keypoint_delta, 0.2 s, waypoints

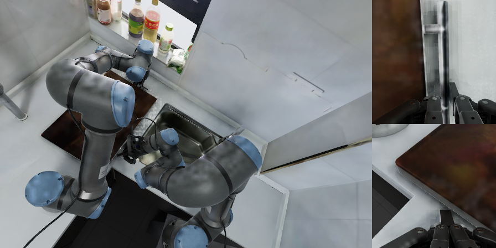R -42 994 270, -67 73 -13, -19 0 98, 0. L 14 993 702, 0 100 1, 49 -1 87, 13. Camera 1210, 26 87 42, 96 -28 0

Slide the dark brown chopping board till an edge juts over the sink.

R501501501497499504498499495 L500497501493500485506500507
